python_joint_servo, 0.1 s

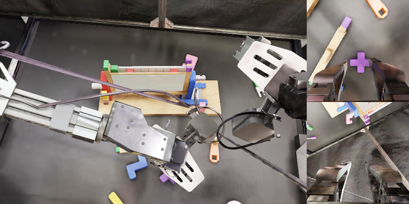R joints 10 -22 30 -55 79 -53, 137 -182 301, 76 25 -60, 9 88 47, 27. L joints -5 38 -18 7 64 -57, -23 -68 56, 11 -10 -99, -69 -72 0, 38. Camera -168 -42 699, 42 5 -90, 11 -99 -1
right.servo_j([0.170, -0.380, 0.517, -0.954, 1.373, -0.921])
right.gripper.move(0.027)
left.servo_j([-0.089, 0.665, -0.322, 0.129, 1.118, -1.001])
left.gripper.move(0.038)

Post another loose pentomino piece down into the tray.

left.servo_j([-0.100, 0.684, -0.322, 0.153, 1.084, -1.007])
left.gripper.move(0.039)
